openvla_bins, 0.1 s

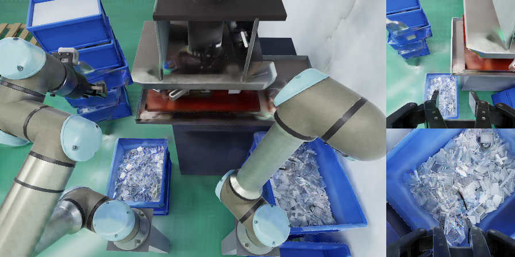R 550 60 1096, 2 53 85, -60 68 -41, 32. L -318 -109 699, 2 5 100, 100 1 -2, 52. Camera 837, -2 -53 -85

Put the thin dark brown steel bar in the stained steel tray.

126 145 143 128 118 112 94 128 128 128 128 128 128 151
